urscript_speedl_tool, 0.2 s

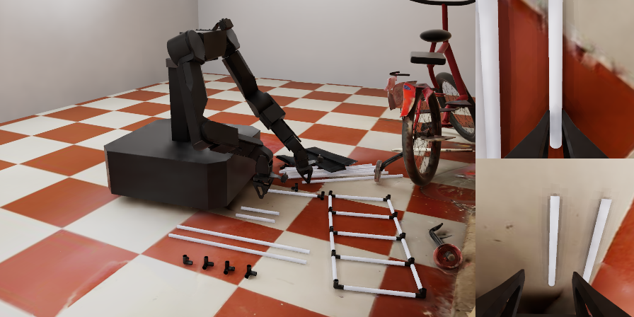R 110 789 1714, -3 100 0, -35 -1 -94, 52. L 358 864 2037, 31 95 5, 16 0 -99, 12. Base. Camera 878, 0 34 94, 100 0 0

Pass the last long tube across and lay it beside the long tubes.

speedl(in_tool([0.056, -0.063, -0.192, 0.10, 0.03, -0.04]), a=5) # right
rq_move(123) # right
speedl(in_tool([-0.009, -0.015, -0.006, 0.14, -0.01, -0.19]), a=5) # left
rq_move(255) # left
set_base([0.000, 0.000, 0.00])
